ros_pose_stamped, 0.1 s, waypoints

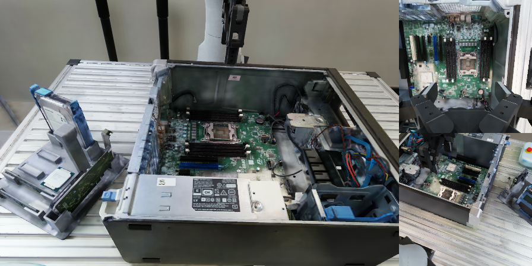R 312 83 252, 0 0 -100, -95 -32 0, 85. Camera 753 162 459, -69 -19 -70, -32 95 5
pose: {position: {x: 0.3118, y: 0.0829, z: 0.2517}, orientation: {x: -0.811, y: 0.585, z: -0.002, w: 0.001}}
gripper: {position: 0.0846}

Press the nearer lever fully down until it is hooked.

finished: true
